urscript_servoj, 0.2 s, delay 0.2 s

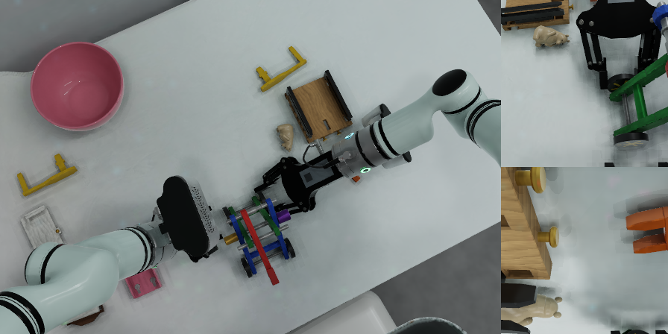R joints 38 111 -118 -7 126 69 40, 310 -72 20, 10 81 -57, -100 8 -6, 32. L joints -58 -93 170 67 73 22 -117, 315 33 32, 6 -47 -88, -99 10 -12, 40. Camera 171 35 949, 21 -11 -97, -47 -88 0
servoj([0.6636, 1.9294, -2.0580, -0.1289, 2.2072, 1.2070, 0.7052]) # right
rq_move(124) # right
servoj([-1.0089, -1.6192, 2.9641, 1.1648, 1.2677, 0.3907, -2.0413]) # left
rq_move(90) # left

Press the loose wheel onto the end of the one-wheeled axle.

rq_move(255) # right
servoj([-0.9807, -1.6186, 2.9321, 1.2059, 1.4585, 0.3875, -2.1726]) # left
rq_move(93) # left
